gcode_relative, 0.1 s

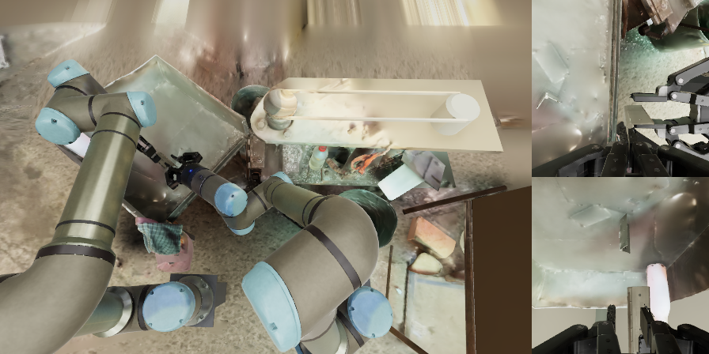R 415 317 682, 52 74 -43, -82 58 0, 28. L 416 359 707, -25 -34 -91, -53 -74 42, 3. Camera 77 0 1461, 35 2 -94, 2 -100 -1

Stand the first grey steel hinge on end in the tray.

T1 G91 G1 X-8.5 Y-11.4 Z9.3 A0.0 B0.0 C0.0 S45.4
T2 G91 G1 X0.0 Y0.0 Z0.0 A0.0 B0.0 C0.0 S0.0
